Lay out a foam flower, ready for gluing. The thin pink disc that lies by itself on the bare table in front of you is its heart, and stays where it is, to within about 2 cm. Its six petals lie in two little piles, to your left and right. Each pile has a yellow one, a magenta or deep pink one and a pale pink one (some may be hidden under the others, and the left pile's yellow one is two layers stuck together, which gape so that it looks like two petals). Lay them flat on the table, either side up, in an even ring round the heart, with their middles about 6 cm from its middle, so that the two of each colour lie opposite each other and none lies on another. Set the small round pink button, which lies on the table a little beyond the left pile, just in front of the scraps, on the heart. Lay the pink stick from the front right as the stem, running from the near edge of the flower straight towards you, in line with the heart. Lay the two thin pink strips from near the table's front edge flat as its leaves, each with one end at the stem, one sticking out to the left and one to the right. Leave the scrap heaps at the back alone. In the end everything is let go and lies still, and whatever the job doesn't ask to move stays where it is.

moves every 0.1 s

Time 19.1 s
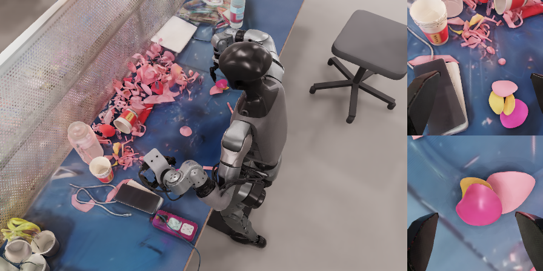C558 R518778498516596476410504457070e550717494 L452742378447559560573497568082e508742351

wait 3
R499507500500500499500
R498513499
R499519500
R501522500
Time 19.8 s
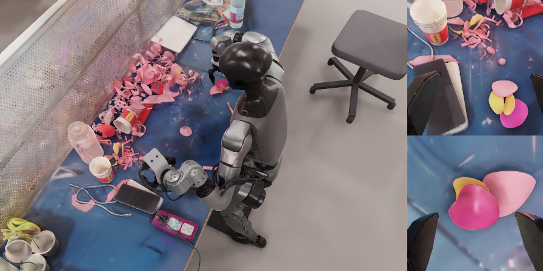C558 R517782498515596476410503456070e548719494 L452742378447559560573497568082e508742351

R502519501
R503514501e493502499 Le504495495
R503508500e495499500 Le504495494
R504505499 L500498501
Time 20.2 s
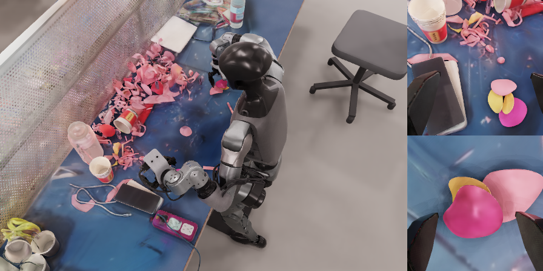C558 R517786498515596476410503456070e546721493 L453743378447560561573496568082e509741350

R504504500500499498473 L499498500
R503502501500499498473
R503502500500499499486
R502502499499499499491
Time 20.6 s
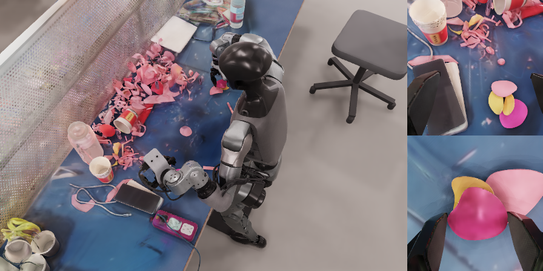C558 R517787498516596476410504456053e545721493 L452742378447559561573496568082e508741350

R502501499500500499491
R502501500500500499491
R501494499 L501503502498502498500
R501486499 L501507504496504496500
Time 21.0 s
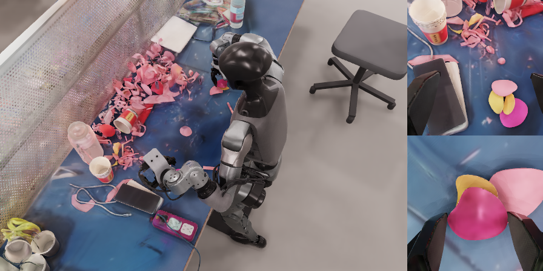C558 R518786499517596477410505456053e546720493 L452742378448561560574497567082e508740349

R496477495 L503515509492508491500
R492473492 L505522512488511488500
R480479481499501502490 L506529515484514485500
R471487471499501503490 L507533518482516483500
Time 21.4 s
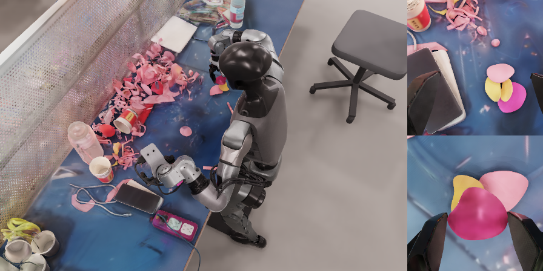C558 R515779495517596478410506456053e547717494 L453750383466576555582496557082e503734348

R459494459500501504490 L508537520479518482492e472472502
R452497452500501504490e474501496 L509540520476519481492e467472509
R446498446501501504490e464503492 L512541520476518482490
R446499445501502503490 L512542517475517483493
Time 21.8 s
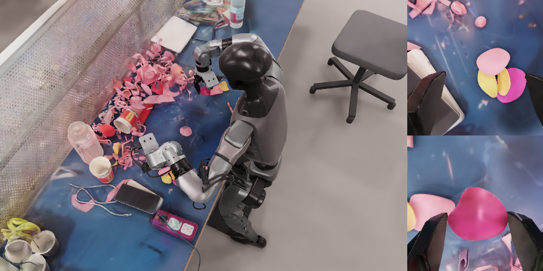C558 R497778478512597478411501455053e537718492 L454760392492592537593494537070e491725352

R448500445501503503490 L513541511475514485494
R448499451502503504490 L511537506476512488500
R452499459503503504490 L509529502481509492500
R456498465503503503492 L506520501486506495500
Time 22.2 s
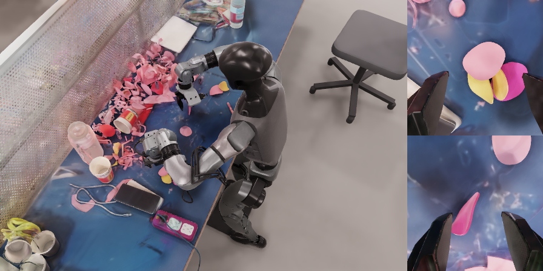C558 R479778458508597479411498455044e522721482 L457771396508599514596489525066e482723361

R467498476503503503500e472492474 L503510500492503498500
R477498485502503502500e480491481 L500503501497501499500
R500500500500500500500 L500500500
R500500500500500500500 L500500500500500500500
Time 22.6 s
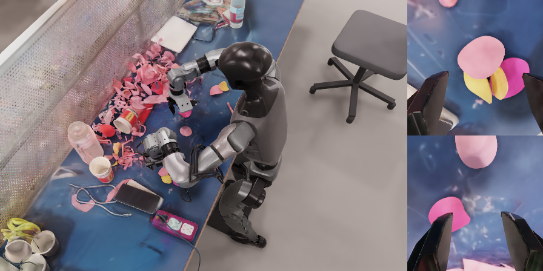C558 R473779455506598482410498457043e515719476 L459774395511599508596487524066e481724362

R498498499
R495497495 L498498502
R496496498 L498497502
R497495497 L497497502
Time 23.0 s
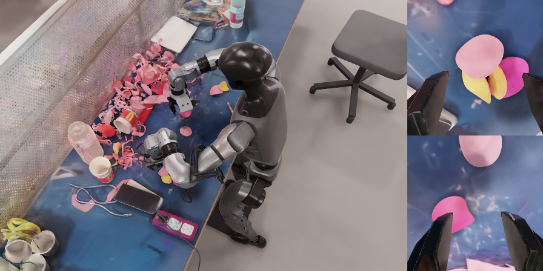C558 R474780455507598483410499457043e516720477 L459775395512599508596487524066e482724362

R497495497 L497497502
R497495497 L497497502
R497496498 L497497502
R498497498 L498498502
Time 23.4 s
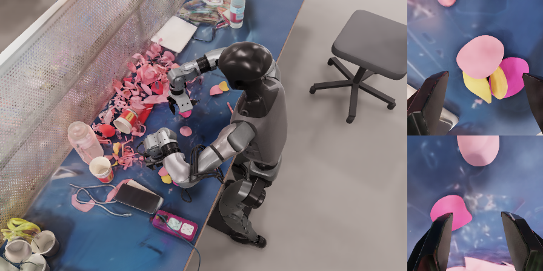C558 R473779454506598483410498457043e515719477 L459774395511599508596487524066e481724362

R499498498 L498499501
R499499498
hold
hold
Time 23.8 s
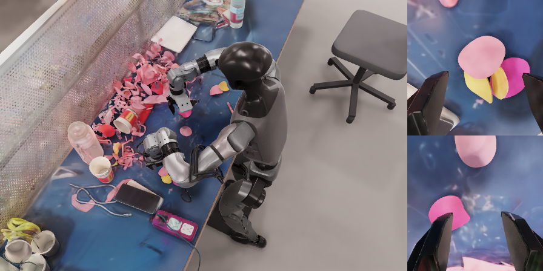C558 R473778454506598482410497457043e515719476 L459774395511599508596488524066e481724362

hold
hold
R503500505501500500526
R506500510502500500526
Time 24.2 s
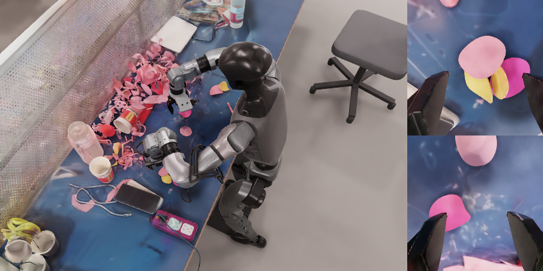C558 R473778455505598483410497457061e516719477 L458774395511599508596488524066e481724362

R510505516503500500514
R513510521504500499500
R511520519504500499500
R508527514504499500500
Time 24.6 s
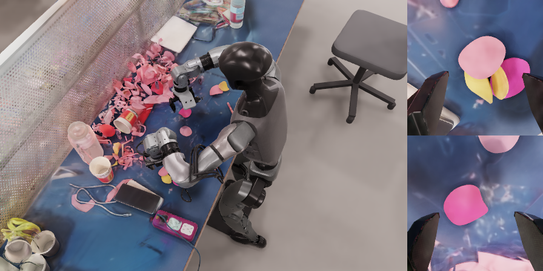C558 R476782460506599485410499457068e518720480 L458774395511599508596488524066e481724362

R505528509
R503525506
R502519504
R502514505
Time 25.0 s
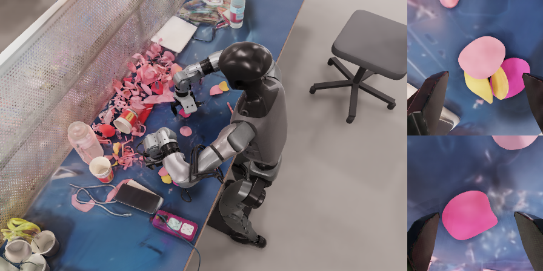C558 R477789461505599486410499457068e519723479 L458774395511599508596488524066e481724362

R502509505
R503506503
R503505503
R503505503
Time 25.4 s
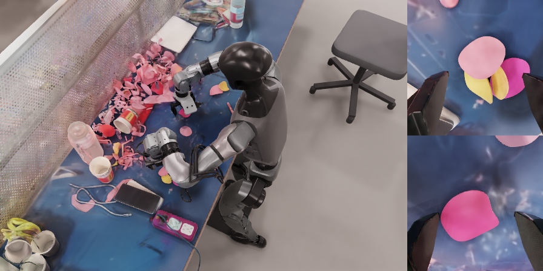C558 R476789461505599486410498457068e518723478 L458774395511599508596488524066e481724362

R503505503
R503505503
R503503502
R502503502
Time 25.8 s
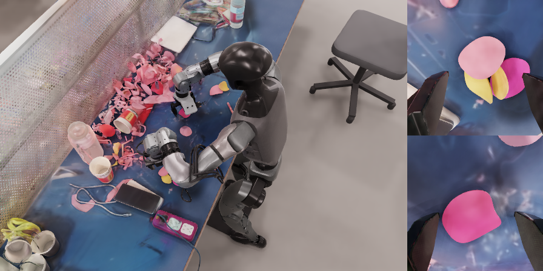C558 R477790461505599486410499457068e518723478 L458774395511599508596488524066e481724362

R502503502
R503503502
R502502501
R502502502500500499475
R502503502500500499475
